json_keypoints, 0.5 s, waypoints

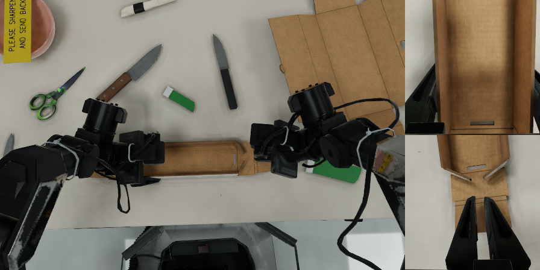R 316 -121 53, 1 58 -81, 98 -18 -11, 6. L 323 99 12, -2 -58 -81, -100 5 0, 71. Camera 202 5 909, 19 -1 -98, -7 -100 0
{"right": {"points": [314.8, -190.6, 150.3, 303.9, -118.7, 53.9, 328.9, -123.3, 51.1]}, "left": {"points": [326.0, 169.4, 109.8, 277.5, 101.4, 12.3, 368.4, 97.3, 12.5]}}

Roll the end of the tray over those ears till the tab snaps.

{"right": {"points": [310.6, -239.3, 140.4, 304.9, -163.9, 46.7, 321.5, -173.2, 40.3]}, "left": {"points": [324.9, 170.4, 106.4, 278.2, 103.1, 8.7, 364.0, 99.2, 8.1]}}
